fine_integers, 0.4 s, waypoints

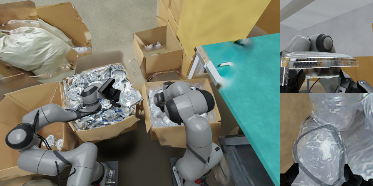R 402 -271 345, -40 -14 -91, 88 23 -42, 88. L 325 44 815, -54 -77 35, -82 57 0, 68. Camera -107 -7 1551, 54 0 -84, -5 -100 -3
40202,-27088,34527,-17401,-22654,5244,8789,32465,4417,81456,5772,-11172,8367,6757

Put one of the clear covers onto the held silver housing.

39418,-27163,34498,-17434,-22527,5185,8835,32458,4415,81442,5776,-11193,8358,2734
